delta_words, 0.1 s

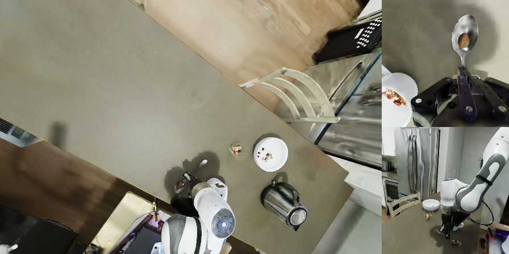R 138 729 -334, -7 100 -7, -65 0 76, 5. Camera 771, 19 97 -14, 98 -19 0

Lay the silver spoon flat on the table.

R left 2 down 12 away 4 cw 1 tipright 1 close 5
